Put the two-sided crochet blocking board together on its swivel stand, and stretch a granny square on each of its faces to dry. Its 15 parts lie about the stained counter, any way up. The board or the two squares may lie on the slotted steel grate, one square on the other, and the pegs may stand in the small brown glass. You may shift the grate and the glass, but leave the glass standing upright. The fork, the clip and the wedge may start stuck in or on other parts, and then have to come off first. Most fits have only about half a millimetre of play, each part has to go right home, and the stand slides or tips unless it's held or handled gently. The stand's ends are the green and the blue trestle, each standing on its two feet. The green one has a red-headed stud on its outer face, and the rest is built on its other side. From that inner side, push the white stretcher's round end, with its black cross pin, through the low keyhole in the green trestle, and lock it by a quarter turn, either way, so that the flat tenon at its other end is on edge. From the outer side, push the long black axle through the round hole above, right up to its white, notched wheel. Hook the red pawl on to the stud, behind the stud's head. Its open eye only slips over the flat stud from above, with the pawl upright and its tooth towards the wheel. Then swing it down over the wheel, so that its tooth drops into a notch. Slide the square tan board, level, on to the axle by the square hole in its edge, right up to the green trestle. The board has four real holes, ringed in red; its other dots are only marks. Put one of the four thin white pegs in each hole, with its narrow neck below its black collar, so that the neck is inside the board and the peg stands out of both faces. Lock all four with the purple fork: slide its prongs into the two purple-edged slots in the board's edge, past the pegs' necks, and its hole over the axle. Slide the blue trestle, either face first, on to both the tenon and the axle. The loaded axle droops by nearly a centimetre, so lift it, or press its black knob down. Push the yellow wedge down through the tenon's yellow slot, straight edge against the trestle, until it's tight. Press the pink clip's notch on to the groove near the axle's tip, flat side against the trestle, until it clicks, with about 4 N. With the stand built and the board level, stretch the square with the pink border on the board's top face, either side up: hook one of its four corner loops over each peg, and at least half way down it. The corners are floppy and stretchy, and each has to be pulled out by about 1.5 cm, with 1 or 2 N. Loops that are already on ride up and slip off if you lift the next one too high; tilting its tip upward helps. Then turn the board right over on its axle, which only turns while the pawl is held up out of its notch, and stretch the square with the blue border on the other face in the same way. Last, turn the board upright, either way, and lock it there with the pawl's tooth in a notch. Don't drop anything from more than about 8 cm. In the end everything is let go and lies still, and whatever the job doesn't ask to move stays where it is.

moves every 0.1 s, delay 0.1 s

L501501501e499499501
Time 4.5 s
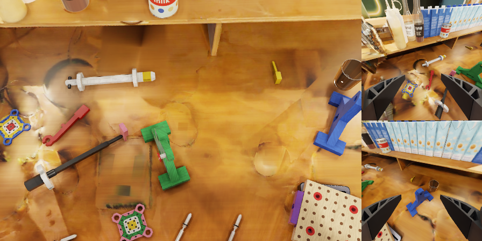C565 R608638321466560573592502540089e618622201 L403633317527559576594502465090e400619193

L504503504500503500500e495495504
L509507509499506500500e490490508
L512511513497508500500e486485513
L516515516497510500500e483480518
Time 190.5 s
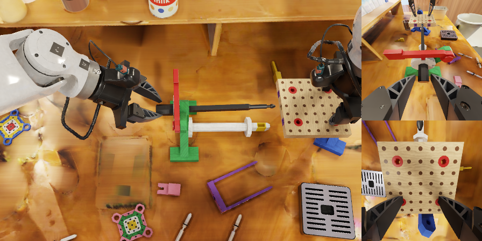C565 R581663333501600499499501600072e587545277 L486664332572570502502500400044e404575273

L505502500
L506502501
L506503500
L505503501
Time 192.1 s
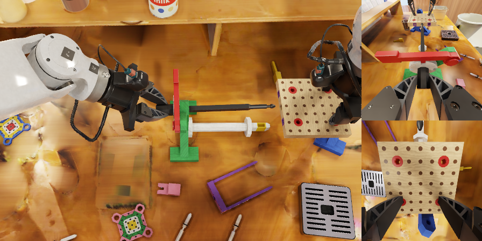C565 R581663333501600499499501600072e587545277 L489666332572569502502500400027e406576275

L499500500500500500477
L499500500500500500477
L500500500500500500477
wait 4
L501499500499500502490
L502499500499500505490
L502499500500500504490
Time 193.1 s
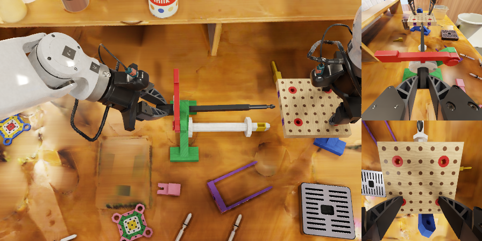C565 R581663333501600499499501600072e587545277 L489666332571570501502499400024e407576275

hold
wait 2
R498499500
R496498500
R495498500500500499490
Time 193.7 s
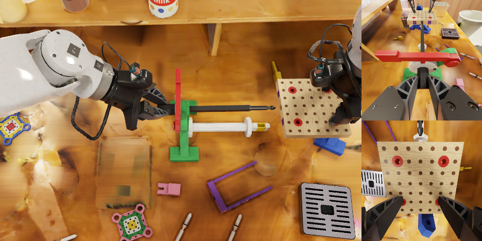C565 R581663333501600499499501600072e587545277 L490666332569572501502500400024e407575276

R495498500
R497499500
R497499500
R496500500
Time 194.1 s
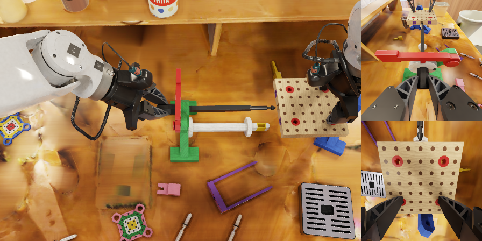C565 R580663333502600499499501600072e586544277 L490666332569572501502500400024e407575276

R494500500
R494500499
R495500499
R496500499
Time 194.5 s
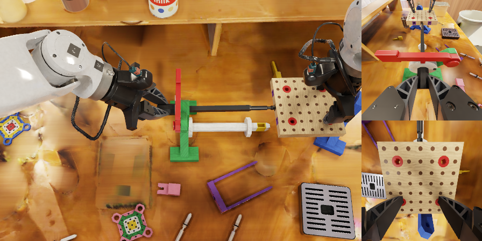C565 R578662334502600499499501600072e585544277 L490666332569572501502500400024e407575276

R496501500
R495501500
R495501499
R494500499
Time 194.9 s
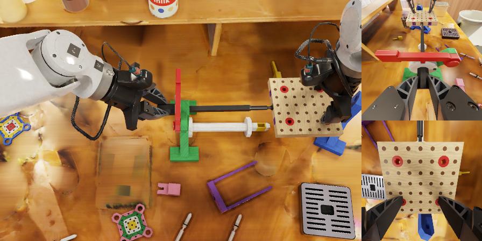C565 R576662333502600499499501600072e584544277 L490666332569572501502500400024e407575276

R494500500
R495500500
R495501500
R495501500
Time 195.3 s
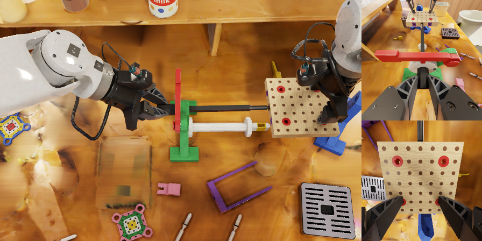C565 R574662333502600499499501600072e584544277 L490666332569572501502500400024e407575276

R494501499
R495501499
R494501499
R495501500
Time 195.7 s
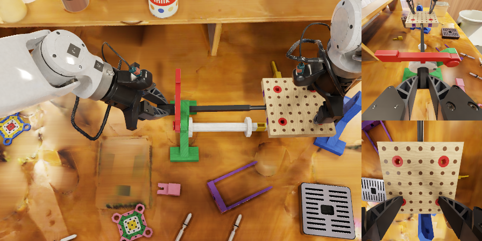C565 R572662333502600499499501600072e583543278 L490666332569572501502500400024e407575276

R495501499
R495500499
R495500499
R495500500
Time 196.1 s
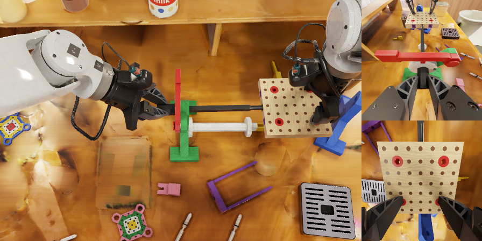C565 R571662333502600499499501600072e582543278 L490666332569572501502500400024e407575276

R495501500
R495501500
R495501500
R495501499
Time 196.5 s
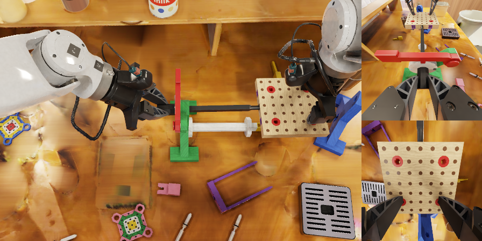C565 R569662333502600499499501600072e581543278 L490666332569572501502500400024e407575276

R495501499
R495501499
R495501500
R495501500
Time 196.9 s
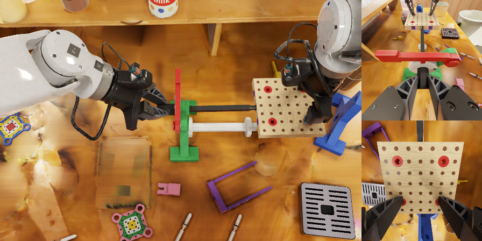C565 R567662333502600499499501600072e580543279 L490666332569572502502500400024e407575276

R495500500
R495500500
R496501500
R496501499
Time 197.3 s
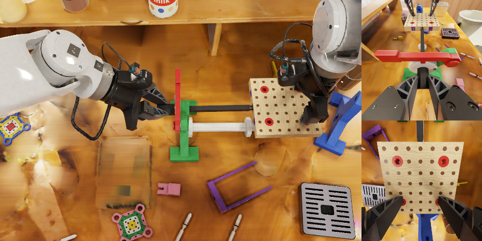C565 R565662333502600499499501600072e580543279 L490666332569572502502500400024e407575276

R495501499
R495500499
R495501500
R495501500
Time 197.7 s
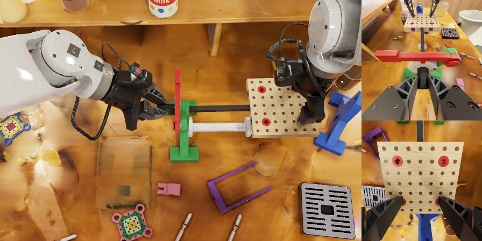C565 R563662333502600499499501600072e579543279 L490666332569572502502500400024e407575276

R495501500
R497500500
hold
hold
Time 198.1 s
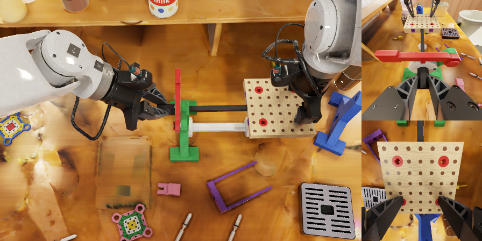C565 R562662333502600499499501600072e578543280 L490666332569572502502500400024e407575276

hold
R497500500
R495500500
R494500500
R495501500
R497501500
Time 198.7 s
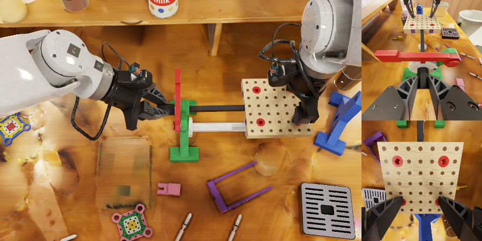C565 R561662333502600499499501600072e577543280 L490666332569572501502500400024e407575276

R497501500
R496500500
R494500500
R495500500
